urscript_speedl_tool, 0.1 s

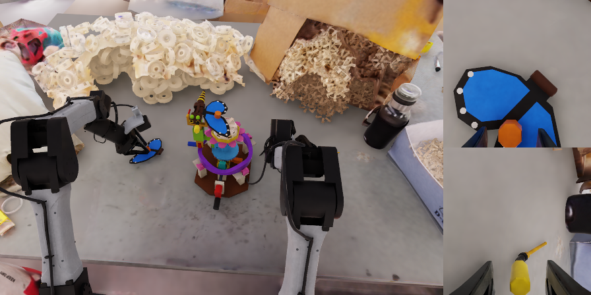R 286 731 541, 72 53 45, 56 -83 8, 40. L -256 728 556, 61 78 11, 38 -17 -91, 37. Camera 761, 0 80 61, 100 0 0

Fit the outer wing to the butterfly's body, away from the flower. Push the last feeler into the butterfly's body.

speedl(in_tool([0.004, 0.003, 0.003, 0.00, 0.00, 0.00]), a=5) # right
rq_move(148) # right
speedl(in_tool([0.002, 0.001, -0.005, 0.00, 0.00, 0.00]), a=5) # left
rq_move(158) # left
